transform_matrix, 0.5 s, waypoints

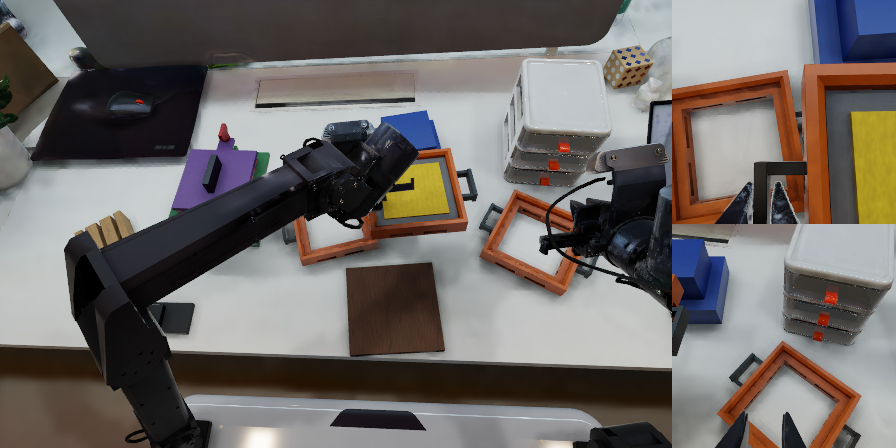R 292 -257 237, 81 12 -57, 15 -99 1, 18. L 370 48 155, 57 7 -82, 11 -99 0, 6. Camera -11 -9 742, 48 12 -87, 6 -99 -11
right matrix: 0.563 0.154 0.812 0.292 0.094 -0.988 0.123 -0.257 0.821 0.007 -0.571 0.237; gripper: 0.018
left matrix: 0.815 0.112 0.568 0.370 0.091 -0.994 0.066 0.048 0.572 -0.002 -0.820 0.155; gripper: 0.006

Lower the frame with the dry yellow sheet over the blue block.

right matrix: 0.565 0.178 0.806 0.293 0.107 -0.984 0.142 -0.254 0.818 0.006 -0.575 0.234; gripper: 0.019
left matrix: 0.748 0.158 0.644 0.512 0.125 -0.987 0.097 0.050 0.652 0.008 -0.758 0.178; gripper: 0.000
